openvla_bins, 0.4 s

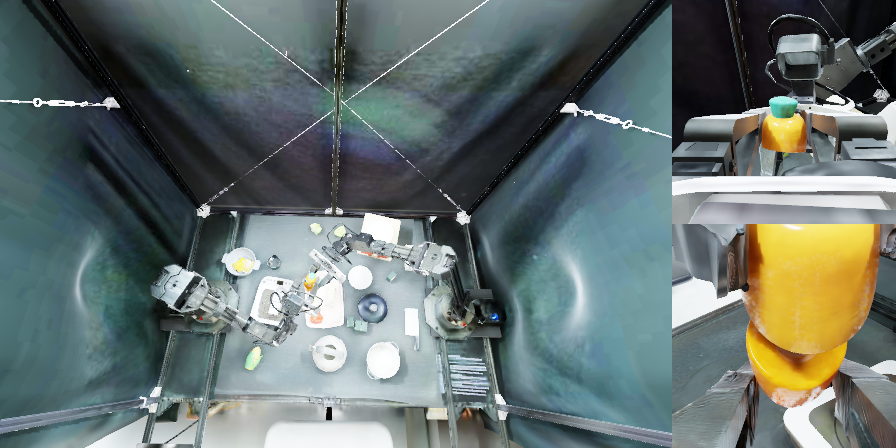R -90 216 1040, -66 70 -28, -75 -61 26, 25. L -77 171 985, 47 -78 41, 87 48 -11, 28. Camera 1238, 2 -44 -90

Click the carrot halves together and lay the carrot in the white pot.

130 125 125 128 131 124 60 127 130 131 127 126 131 68
